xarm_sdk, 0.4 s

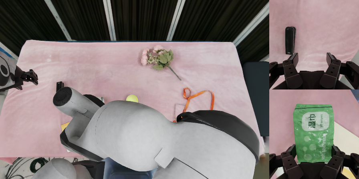R 286 179 73, -4 -13 -99, -86 51 -3, 71. L 412 507 177, -2 5 -100, -43 90 5, 62. Camera 152 -16 868, 36 2 -93, 6 -100 0
right.set_servo_cartesian([285.7, 179.2, 72.8, -178.2, -7.3, -120.8])
right.set_gripper_position(711)
left.set_servo_cartesian([412.1, 506.7, 177.5, 177.3, 0.4, -154.2])
left.set_gripper_position(622)

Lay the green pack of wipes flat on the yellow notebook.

right.set_servo_cartesian([269.8, 243.3, 31.2, -180.0, -8.4, -122.8])
right.set_gripper_position(311)
left.set_gripper_position(621)
